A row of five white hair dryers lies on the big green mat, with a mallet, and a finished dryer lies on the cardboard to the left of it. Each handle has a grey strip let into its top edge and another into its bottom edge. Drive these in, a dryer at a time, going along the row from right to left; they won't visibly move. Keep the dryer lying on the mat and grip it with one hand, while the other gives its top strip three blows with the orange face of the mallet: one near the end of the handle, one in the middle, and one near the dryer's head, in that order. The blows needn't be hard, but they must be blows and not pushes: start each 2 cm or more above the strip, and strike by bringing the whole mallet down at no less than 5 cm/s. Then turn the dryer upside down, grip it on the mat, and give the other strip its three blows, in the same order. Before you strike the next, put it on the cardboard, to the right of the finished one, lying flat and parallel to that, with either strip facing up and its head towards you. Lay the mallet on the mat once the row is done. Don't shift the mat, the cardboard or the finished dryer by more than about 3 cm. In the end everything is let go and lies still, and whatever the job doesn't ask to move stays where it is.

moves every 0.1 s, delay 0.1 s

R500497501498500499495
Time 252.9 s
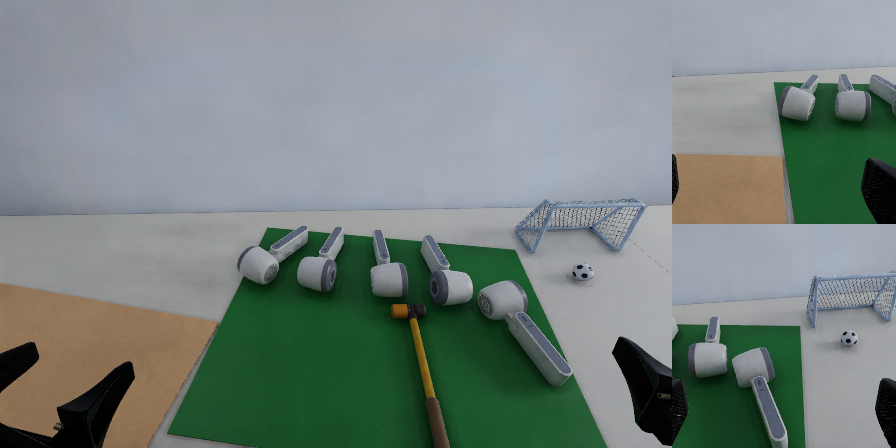C536 R584570297509522597600500491100 L442575299517527595598500482100

R499494502495499499495
R499490507490498497491
R499486511486497495491
R499487516482496494491
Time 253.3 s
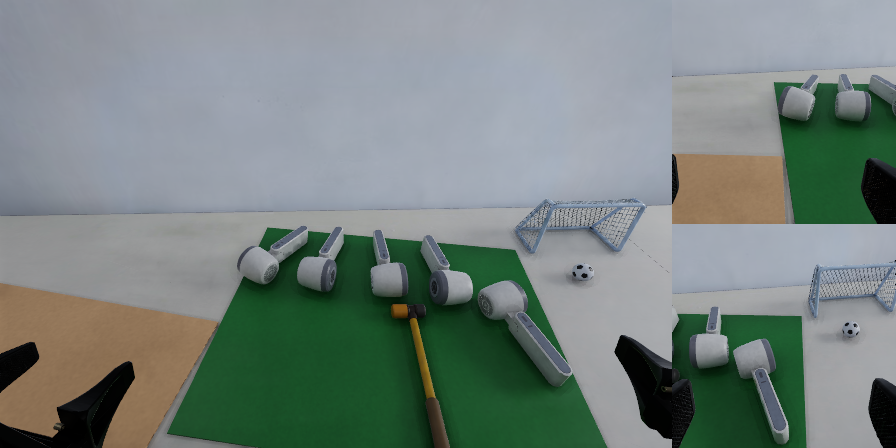C536 R584569298507532595600499493088 L442575299517527595598500482100

R499491519480496494491
R499497523479495494491
R499501525479494494491
R499505527479493495491
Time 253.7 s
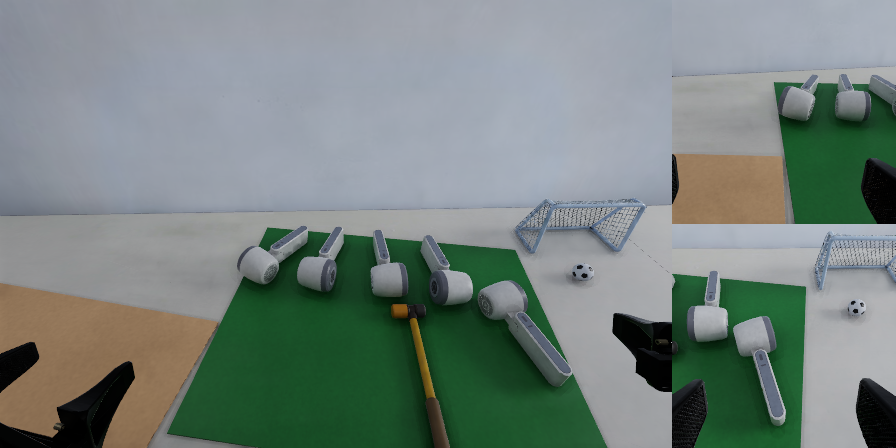C536 R583567304505553584600492499075 L442575299517527595598500482100

R498509529479493496491
R499514530480493497491
R500518531480493497491
R499523531480492498491
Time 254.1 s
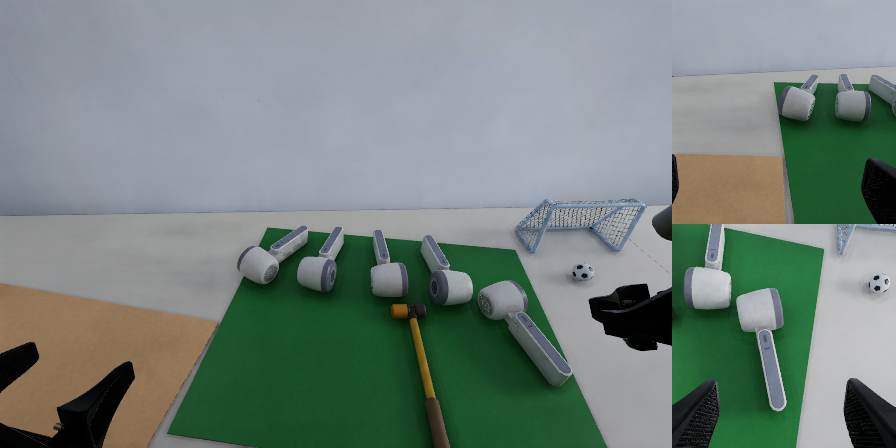C536 R582572313501572569599490509061 L442575299517527595598500482100

R499527531479492499491
R499531529480492500492
R500533526481493500495
R500525520487494500500
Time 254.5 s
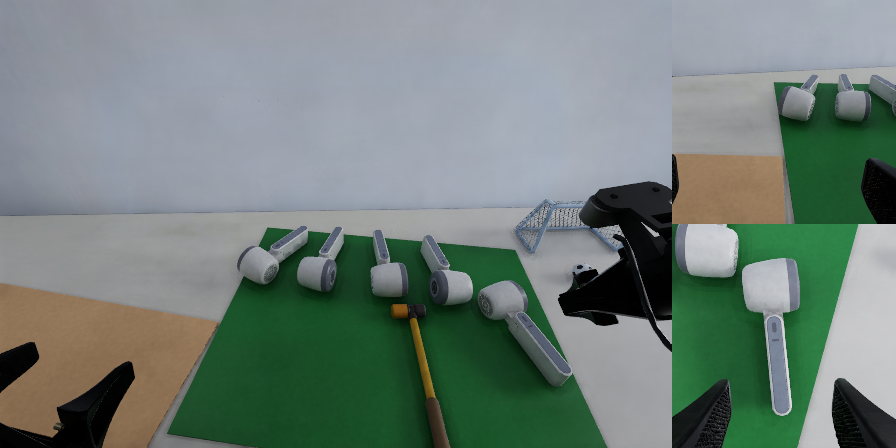C536 R581583322496587549598494520050 L442575299517527595598500482100

R500523515489495501500
R500520512491496501500
R500519510492497501500
R501516509493498500500
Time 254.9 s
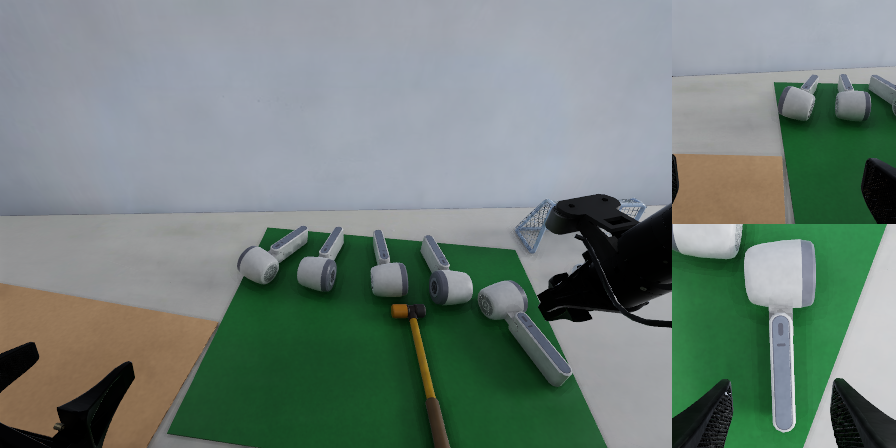C536 R581590326493592537597497525050 L442575299517527595598500482100

R501512508494498500500
R501507506496498500500
R500506504497498500500
R500506504497498500500
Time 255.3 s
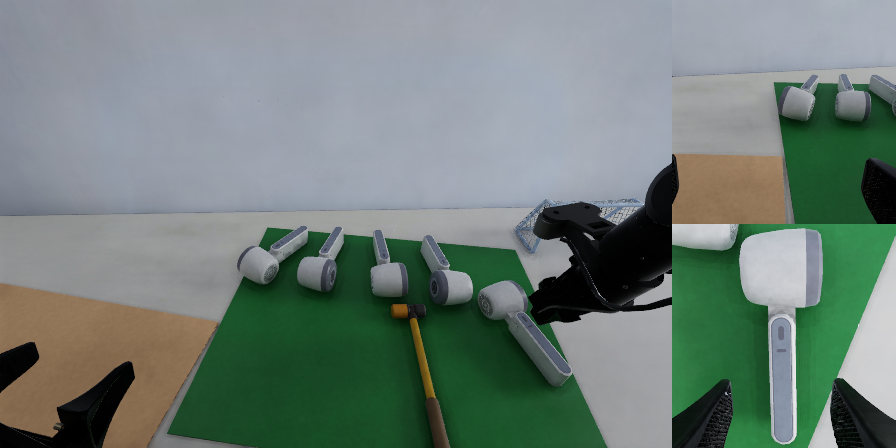C536 R581594327492594532597499526050 L442575299517527595598500482100

R500507504497498500500
R500508504497498500500
R500507504497498500500
R500504504
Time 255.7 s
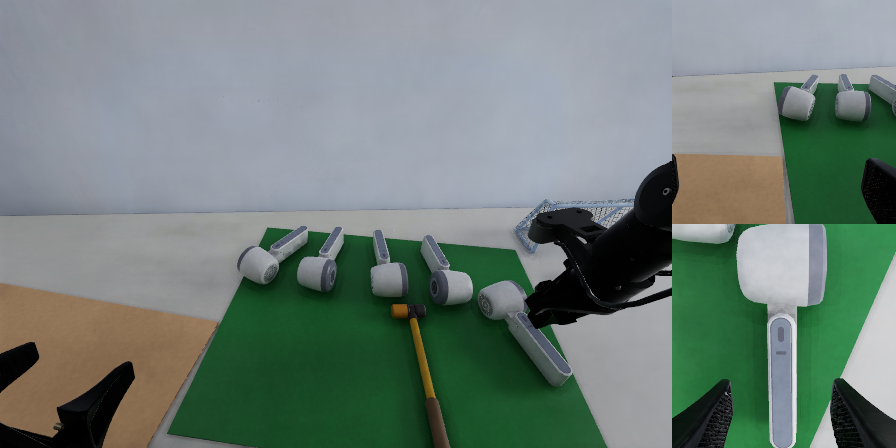C536 R581597328492595529596500527050 L442575299517527595598500482100

R500501503
R500499502
R500499502
R500499502
R500499502
hold
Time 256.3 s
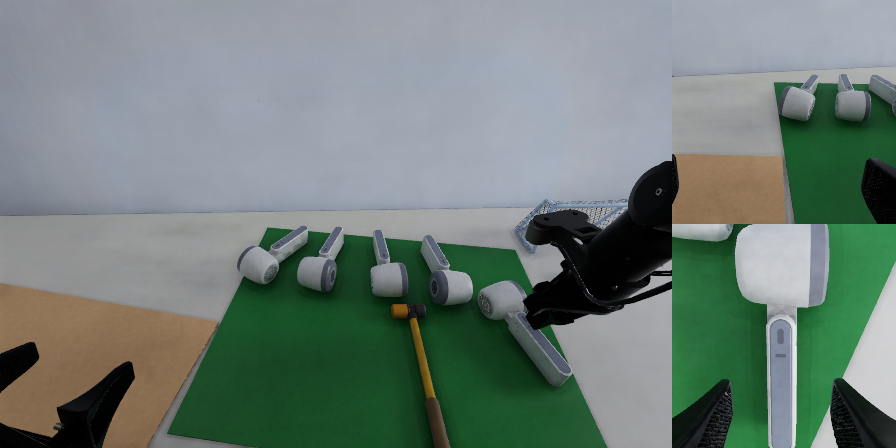C536 R581597329492596528596500528050 L442575299517527595598500482100

hold
hold
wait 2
R500504503
R499508505501500501500
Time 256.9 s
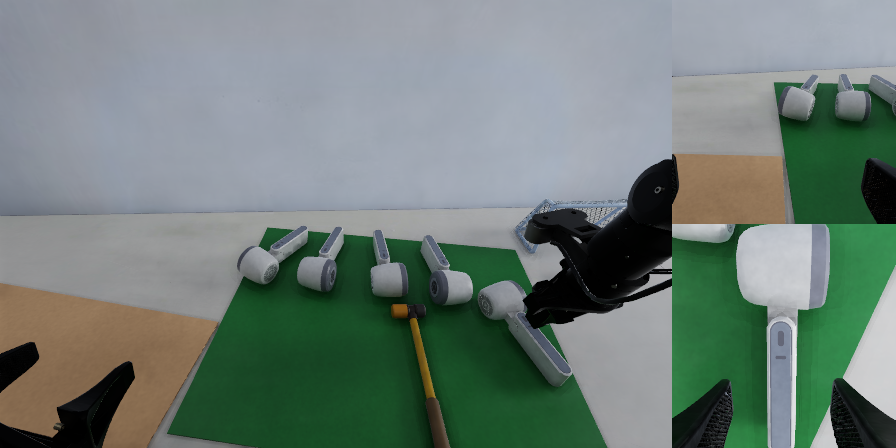C536 R581597329491596527596500528050 L442575299517527595598500482100

R498517509
R498522512
R499520511
R499518509503499499500
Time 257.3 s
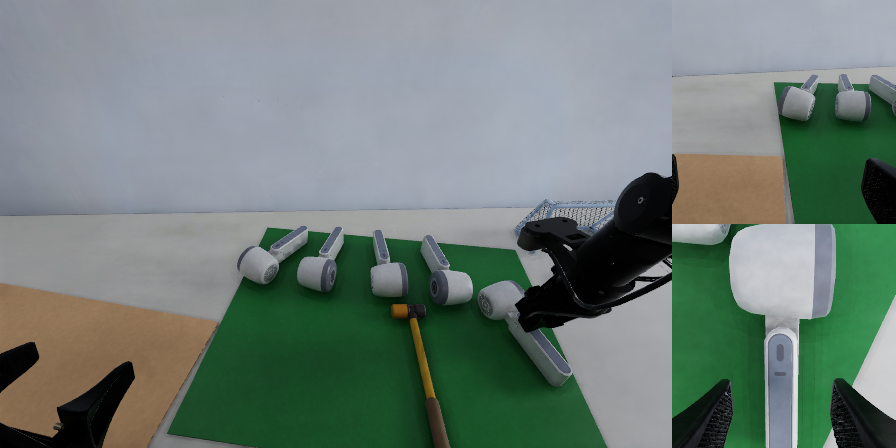C536 R581603331490596527596502528050 L442575299517527595598500482100

R499515507
R499515505
R499514503
R498513502
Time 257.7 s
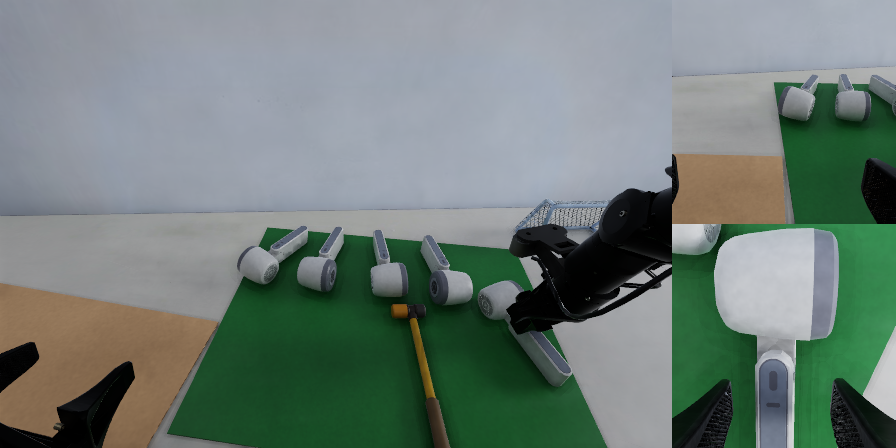C536 R581608334490595529596501529050 L442575299517527595598500482100

R499509501
R499508500
R499509500
R499510501
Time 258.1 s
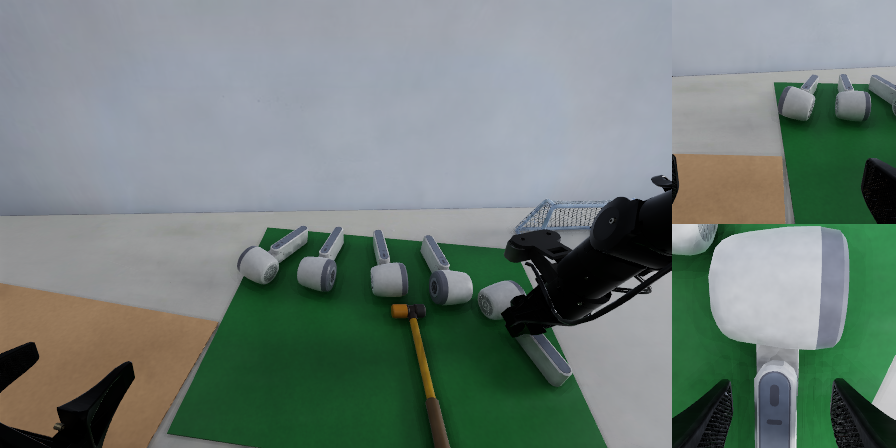C536 R580610334490595529596501529050 L442575299517527595598500482100

R499508500
R500506499
R500503499
R500502498
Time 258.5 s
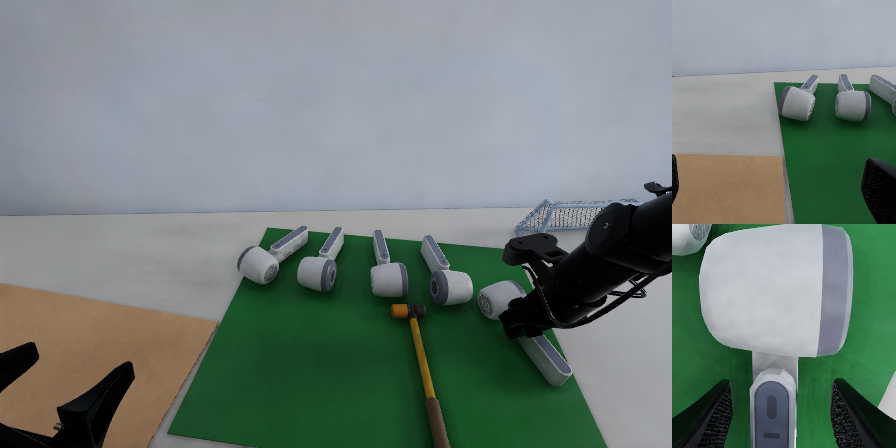C536 R580612335490595529596501529050 L442575299517527595598500482100

R500502498
R499502498
R499501498
R500501499
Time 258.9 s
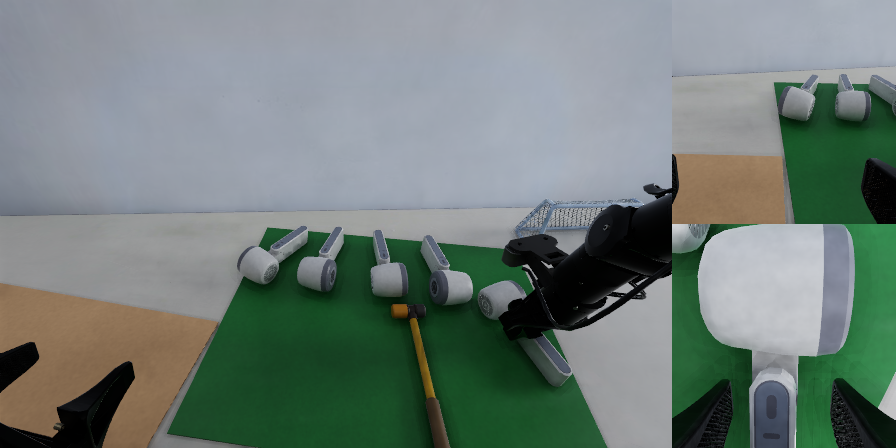C536 R580612335491595529596500529050 L442575299517527595598500482100

hold
hold
hold
R500500500500500500460
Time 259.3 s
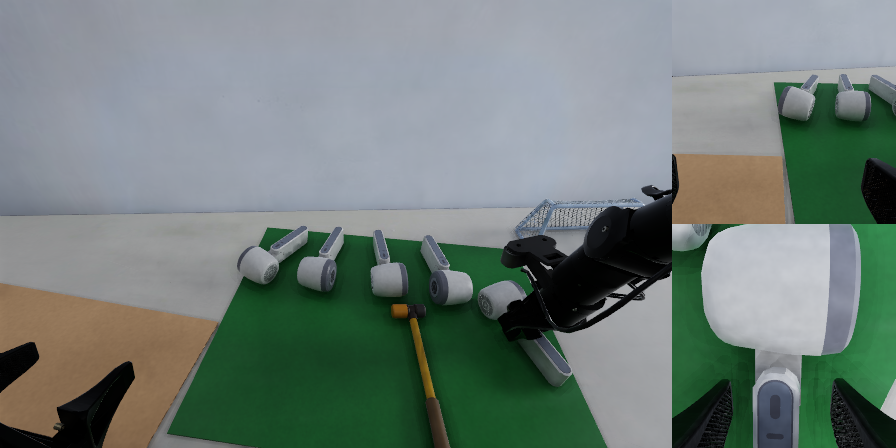C536 R580613334491595529596500529043 L442575299517527595598500482100

R500500500500500500460
R500500500500500500464
R500500500500500500480
R500500500500500500480
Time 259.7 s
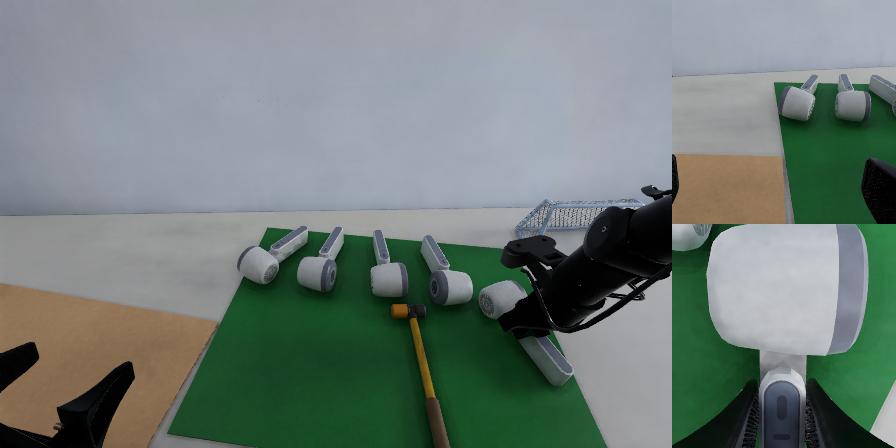C536 R580613334491595529596500529021 L442575299517527595598500482100

R500500500500500500480
R500494499
R500489498
R495475490499497500490
R491461484500494500490
R480455479500488500490
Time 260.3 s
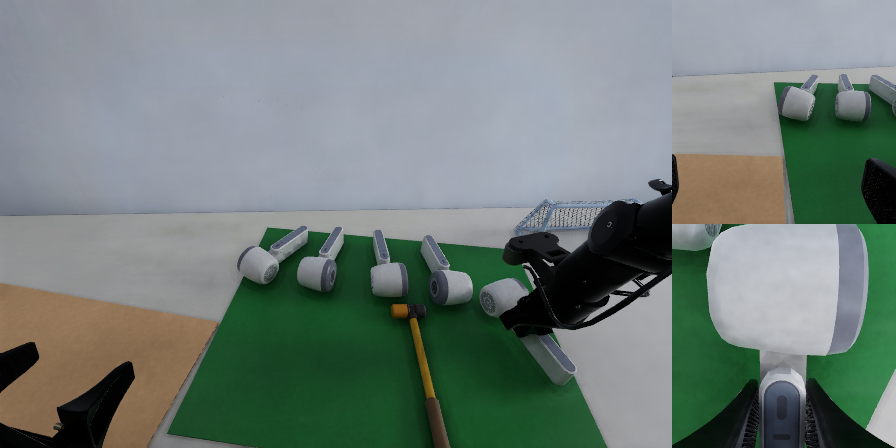C536 R579607332490595529595501531021 L442575299517527595598500482100

R471456477499483500490
R463466480499479499490
R460476484499478499490
R469484491500483499490
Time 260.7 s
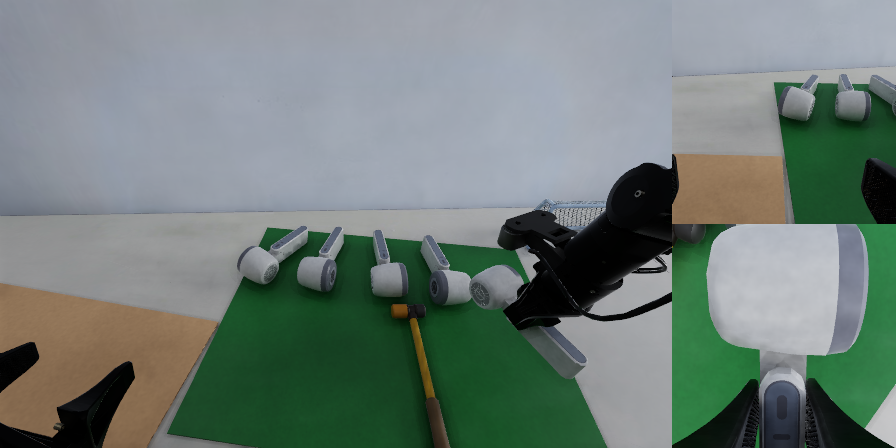C536 R568596326483595526587502549021 L442575299517527595598500482100

R468487495500483499490
R465487499501481499490
R470488501502483499490
R468490502502482499490
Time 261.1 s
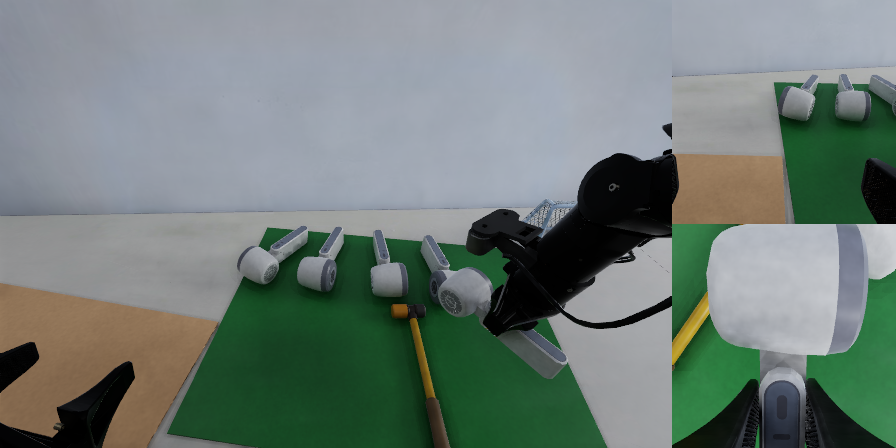C536 R557594325479595521576502565021 L442575299517527595598500482100

R464492502502481499490
R469493503502484499490
R466496503501483499490
R463499503500482499490
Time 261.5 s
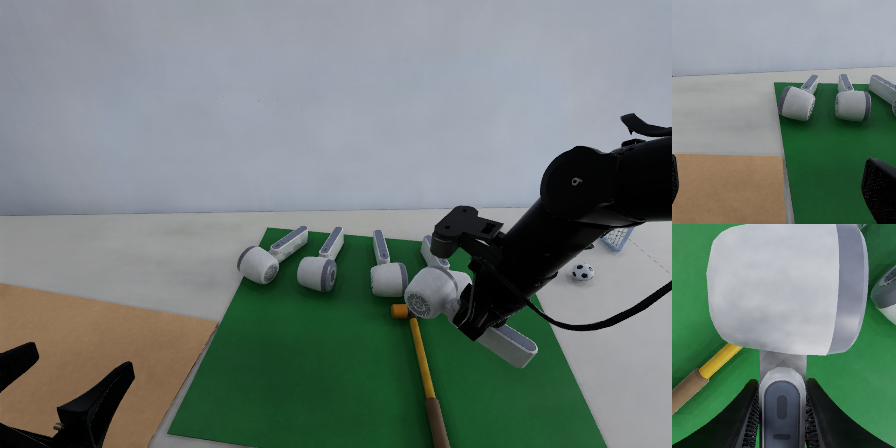C536 R547593325476595519563501577021 L442575299517527595598500482100

R469499503500484500490
R466500503501483500490
R463501503501482500490
R467500504501485500490
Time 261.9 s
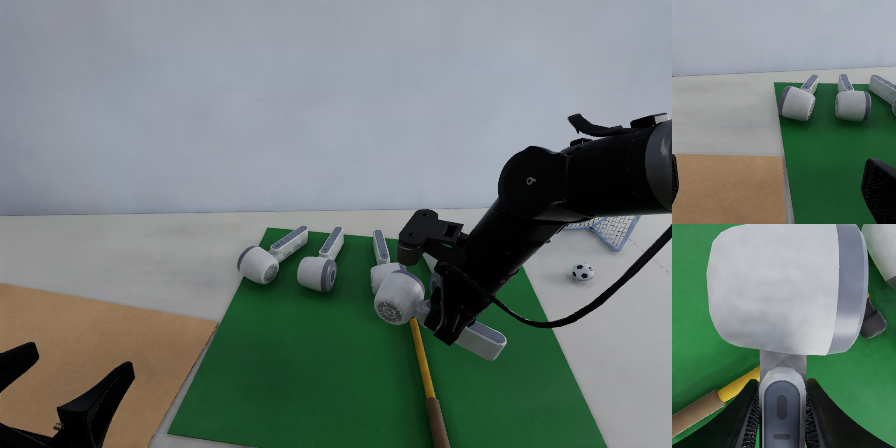C536 R536594326473595514547500588021 L442575299517527595598500482100

R464502504500484500490
R461504504500482500490
R466503504500484500490
R464506503500484500490
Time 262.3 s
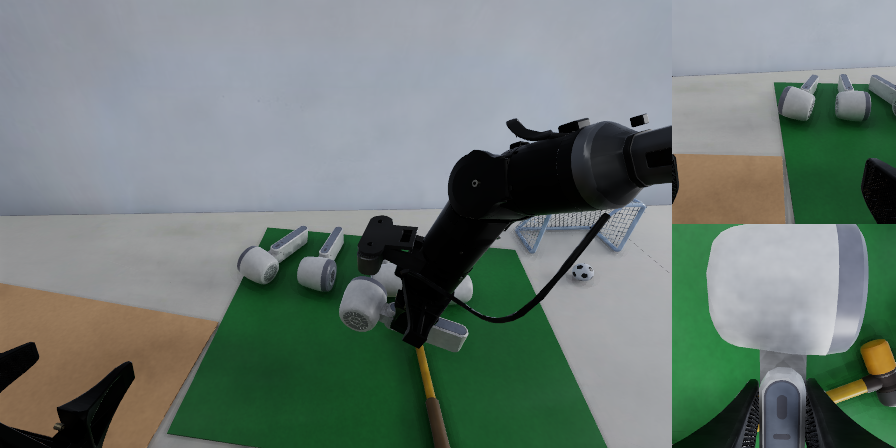C536 R524597327471595509530500595021 L442575299517527595598500482100

R462509504500483501490
R465509504501485501490
R469512503500486501490
R474513503501489501490
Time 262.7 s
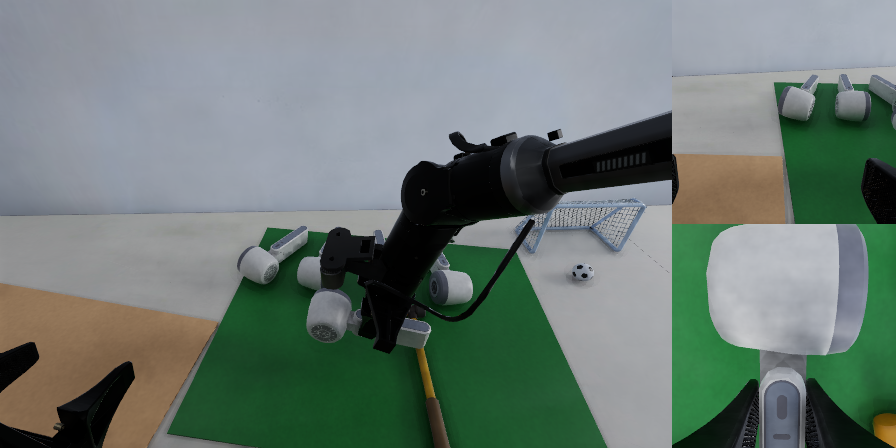C536 R514602328470595503514501599021 L442575299517527595598500482100

R478513504501491501490
R482510504501493501490
R487508505502496501490
R490506506502497501490
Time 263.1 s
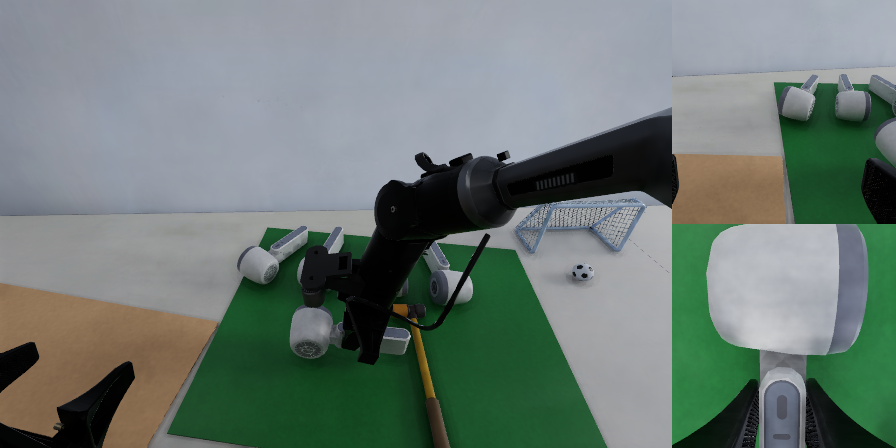C536 R509607328471596499505502600021 L442575299517527595598500482100

R492505506
R493504506
R493504505
R494501505
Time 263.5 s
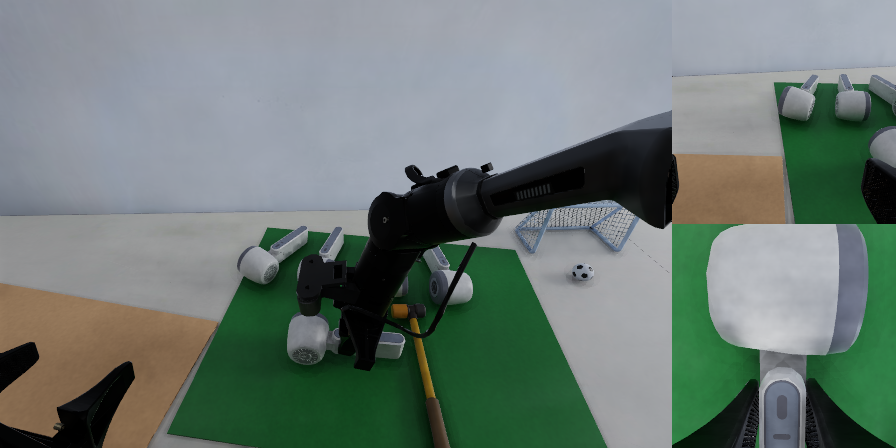C536 R509611328471596499504502600021 L442575299517527595598500482100

R494501505
R495502504
R496501504
R496499503
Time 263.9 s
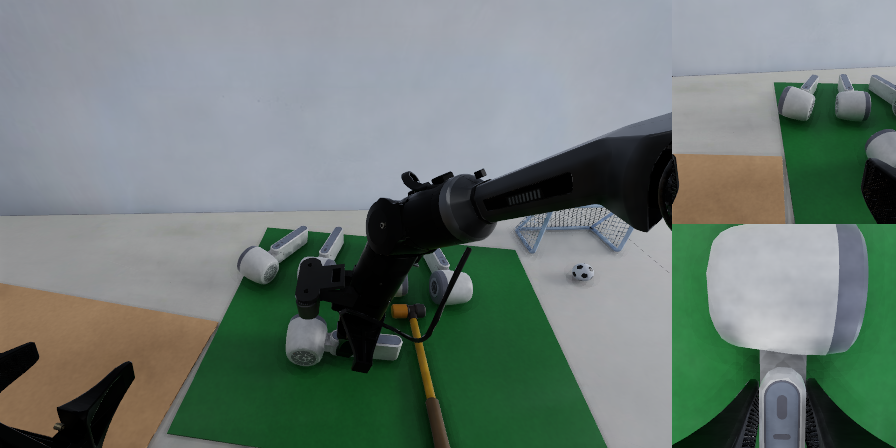C536 R508612329471596500504501600021 L442575299517527595598500482100

R497498503
R497498503
R497498503
R497498502
R497498502
R497498502
R498498502
R499498502
R499499501
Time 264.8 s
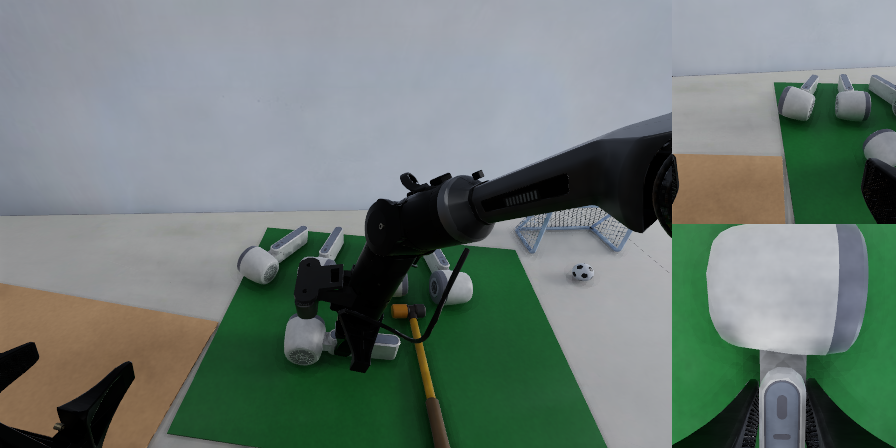C536 R507612329470595500504501600021 L442575299517527595598500482100

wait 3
R500500500500500500530 L501498500499501502495
R500500500500500500530 L502496501497502504495
R503492500500500500523 L505492503494504509491
R505484499500500500505 L507486504492507513491
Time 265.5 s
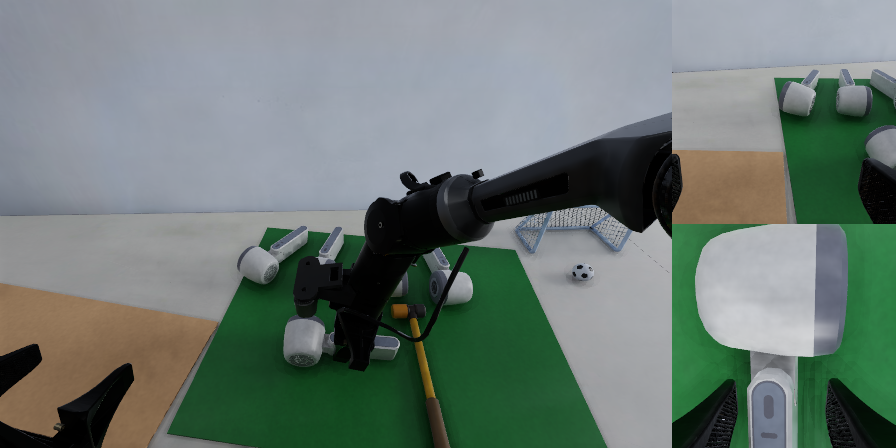C536 R507611330469595501504500600049 L442575299517534593598505480091

R510473497499503502500 L511483506491510515491
R515464495498507503500 L513485508489511516491
R520470493496514504500 L515489510488512516491
R523480490494520506500 L515491511488513516491
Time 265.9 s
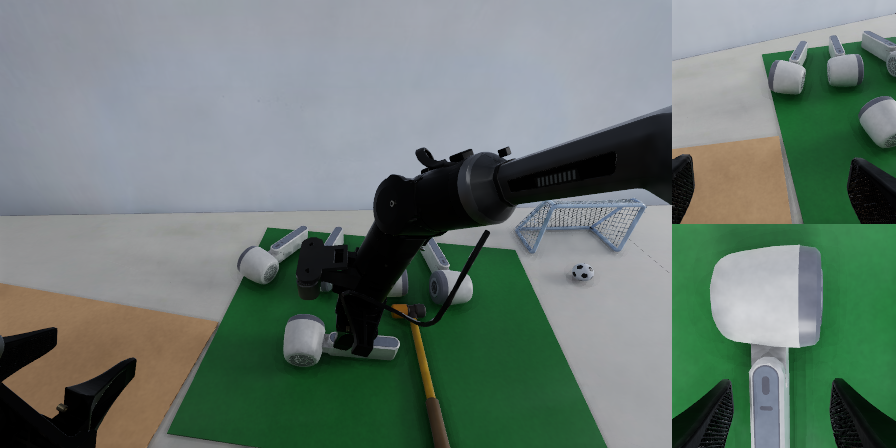C536 R509601330466594504508498600050 L446573301521547586594515469080

R523491487492523506500 L517493512489515515494
R522496488492525507500 L518494513489516514500
R521497491493526507500 L521495515489518512500
R521498492493526508500 L522496516489518510500
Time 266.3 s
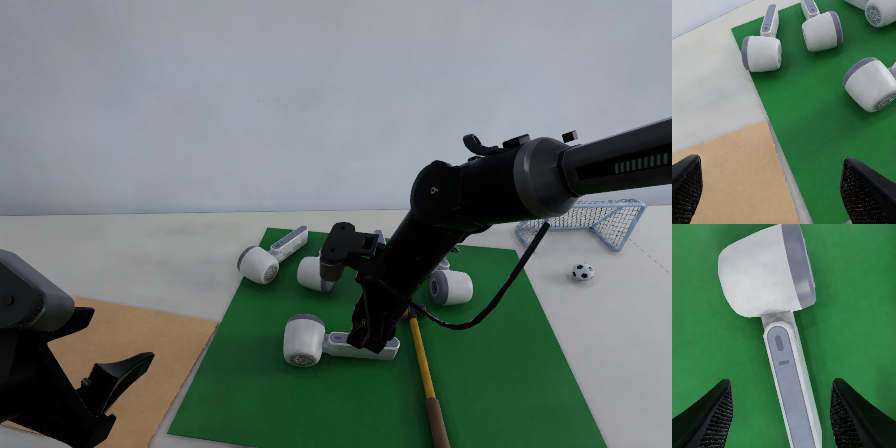C536 R515599326460592507533507594050 L451573305524563574583526450075

R521499493493526507500 L524498517490519509500
R522500493493526507500 L524499518490519508500
R522501492493526507500 L524501519490519508500
R523501491493526507500 L525502519490520506500
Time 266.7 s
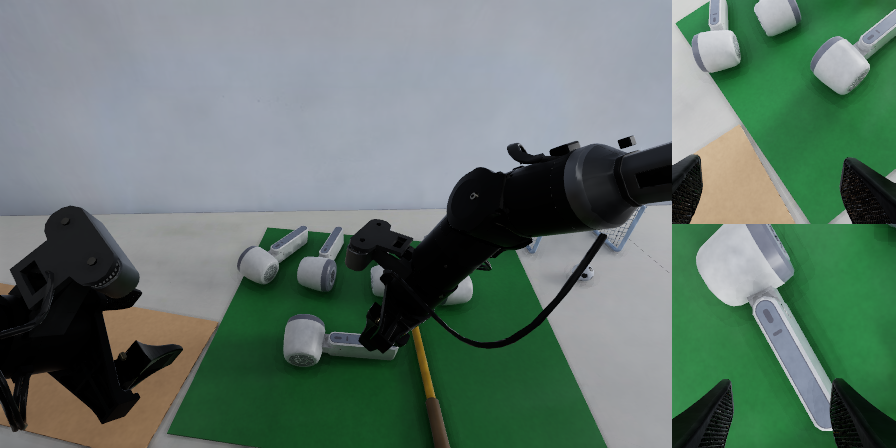C536 R520598324456589513556517581050 L458574310531575559567527431075

R523502491493526506500 L526505519491520505500
R523503491493526506500 L528507519491521504500
R523504491493526506500 L529510520491522503500
R524505490493527506500 L530511521492522501500
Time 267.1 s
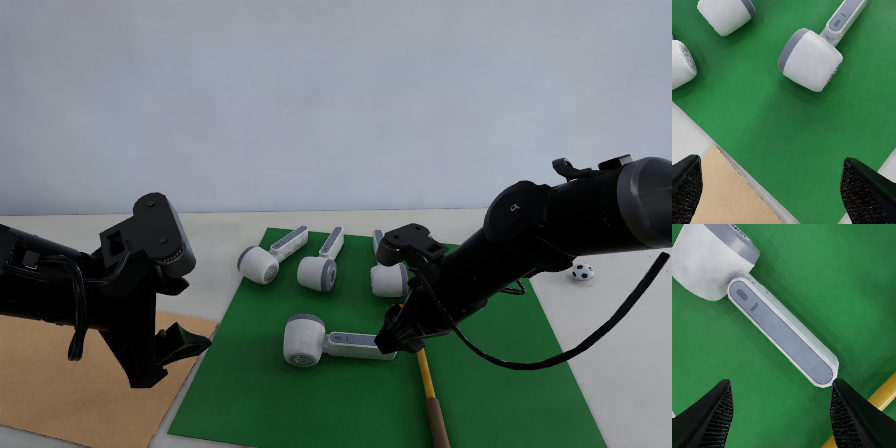C536 R526599321455587519575526561050 L466579316537584541548521415075

R524506489492526506500 L531513520492523499500
R525507489492526506500 L532515520492523498500
R525508489492526505500 L532518519493523497500
R523508489493525504500 L530519518494522496500
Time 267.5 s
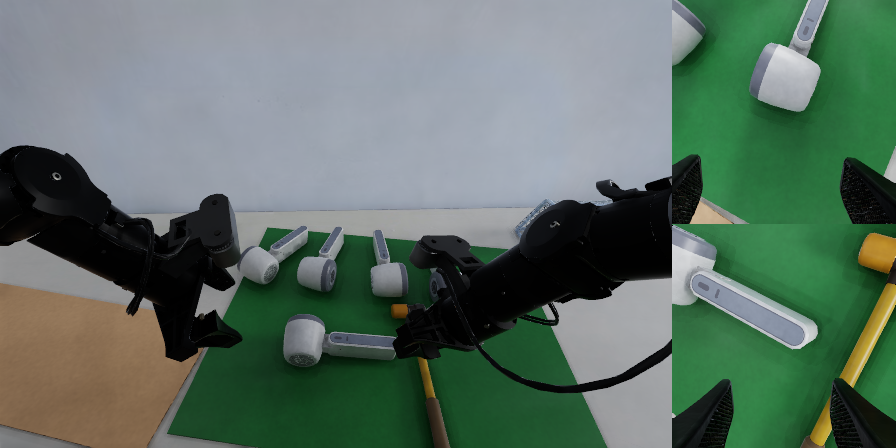C536 R534601317456586526588535533050 L475587324545587521523511403075

R518507491495519503500 L524513512496517496500
R515507491495515502500 L520510509496514495500
R513507492495512502500 L518509507497511495500
R513507492495511502500 L517509507497510495500
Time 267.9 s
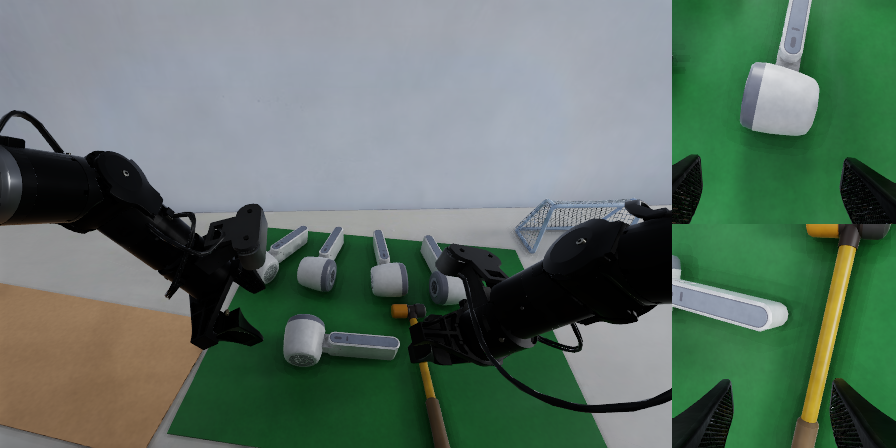C536 R537602315458586529591538518050 L480592326549586511510507401075

R512506492496510501500 L515507507498508496500
R510506493497509501500 L513504506498507496500
R508504494497506501500 L511501504498505497500
R507504494497505500500 L510500502498505497500
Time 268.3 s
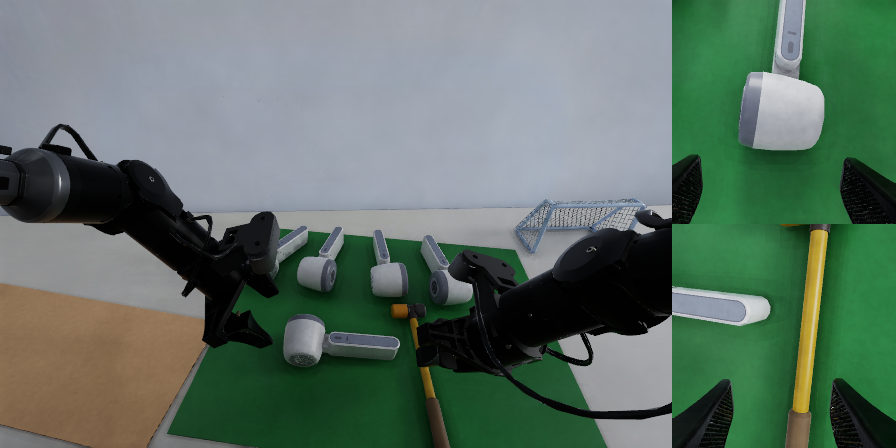C536 R539603314460586531591539509050 L482596328552585505503504400075

R507505494497505500500 L510501502498504497500
R507506493497505500500 L510502502498505497500
R508506492497504500500 L511502503499505496500
R507506493497504500500 L510500502499504496500
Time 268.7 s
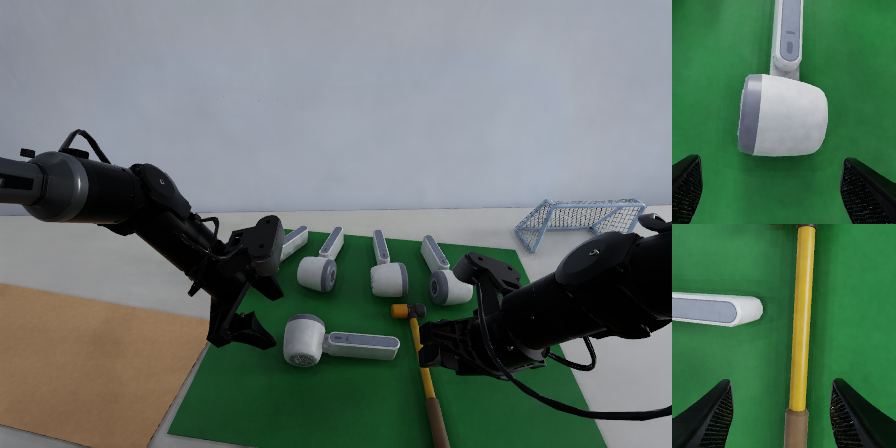C536 R540604314461587531592540505050 L483598329553585502499503400075

R506504494498503500500 L509498501499503497500
R505504495 L507496501499502498500
R505504495 L507495501
R505503495 L506495500
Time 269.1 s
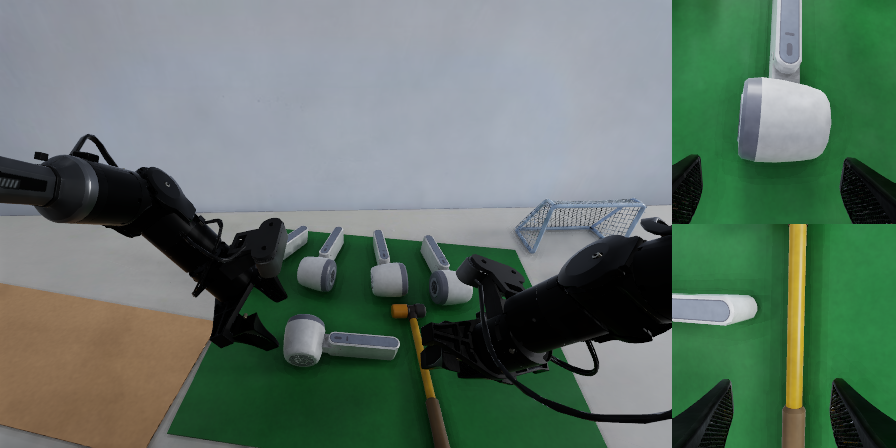C536 R540604313461587531591540503050 L484599329553585501498502400075

R505503495 L506495500
R503502495 L505496500
R502501497 L504497500
L502499500
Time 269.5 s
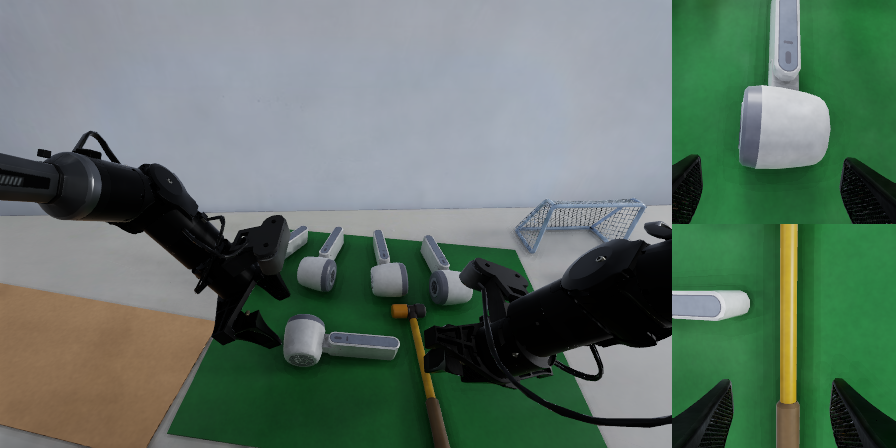C536 R541605312462587531592540501050 L485598329554584500496502400075

hold
hold
hold
R498504501500499500476 L503503499
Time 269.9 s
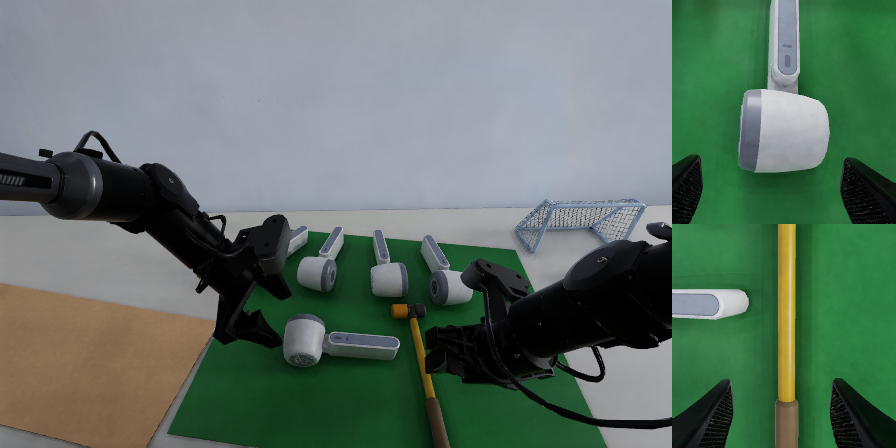C536 R541605312462587531592540501050 L486598329555584500497502400075

R496508503500499500476 L506505497500500499500
R493516505499500500488 L511512496
R492522506 L512517496
R492519506 L510517496
